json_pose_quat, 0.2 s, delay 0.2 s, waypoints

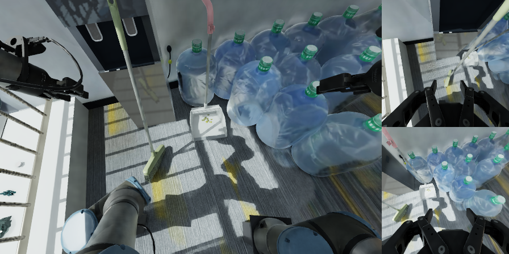R 381 -375 727, 49 1 -87, 2 -100 0, 88. L 384 388 666, 35 -12 -93, 8 -98 16, 66. Camera 75 -31 1065, 47 7 -88, 7 -100 -5
{"right": {"position": [0.381, -0.375, 0.727], "rotation": [0.002, -0.967, -0.007, -0.253], "gripper": 0.088}, "left": {"position": [0.384, 0.388, 0.666], "rotation": [0.070, 0.980, 0.055, 0.175], "gripper": 0.066}}

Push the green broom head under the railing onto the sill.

{"left": {"position": [0.411, 0.386, 0.567], "rotation": [0.202, 0.957, 0.207, -0.005], "gripper": 0.065}}
